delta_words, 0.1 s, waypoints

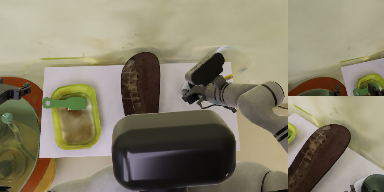R 129 1033 326, -36 87 34, 74 5 68, 19. L -324 893 293, 10 83 55, 99 -1 -17, 64. Camera 1127, 0 96 28, 100 0 0

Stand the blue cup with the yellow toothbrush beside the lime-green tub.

R right 1 down 4 away 1 tipaway 0 close 19
